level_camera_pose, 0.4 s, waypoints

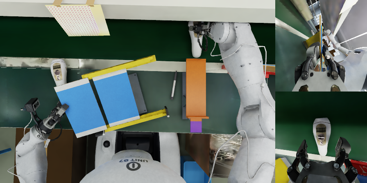R 280 883 311, -13 91 39, 99 14 1, 100. L -307 810 -37, 70 -18 69, 12 -92 -36, 6. Camera 962, -1 100 3, 100 1 0
R570721328487591539599514501100 L423702241570482569512408464006

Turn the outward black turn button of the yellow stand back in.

L426702242570481569512408463000
